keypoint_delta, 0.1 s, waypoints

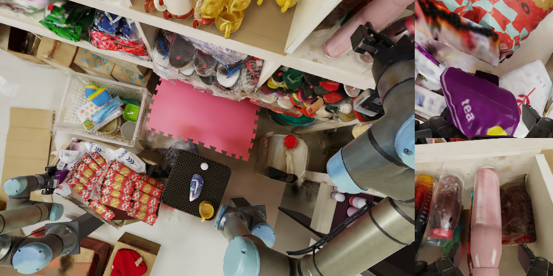R 376 442 244, 29 58 76, -94 0 35, 75. L -779 1324 -139, 0 100 -1, -8 -1 -100, 87. Camera 1202, 4 100 7, 100 -4 0

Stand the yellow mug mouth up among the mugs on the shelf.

R490520490500500500500500500 L499490498501501500503499508
